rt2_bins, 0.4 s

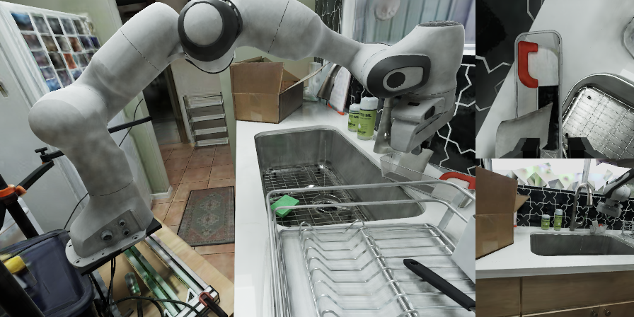R 585 -550 386, 17 -4 -98, -95 27 -18, 21. Camera -111 -625 677, 60 67 -44, 70 -71 -12

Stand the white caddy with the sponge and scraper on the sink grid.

0 126 123 97 128 127 126 178
